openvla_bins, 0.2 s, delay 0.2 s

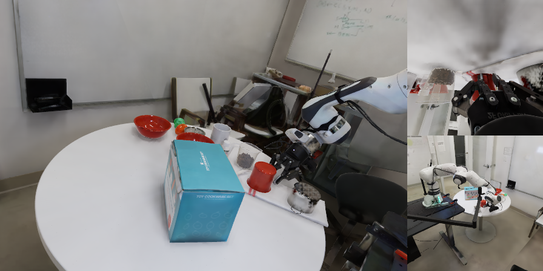R 260 163 927, -73 68 -12, 55 47 -69, 33. Camera 504, 22 -88 -42

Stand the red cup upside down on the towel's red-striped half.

139 98 116 128 128 127 226
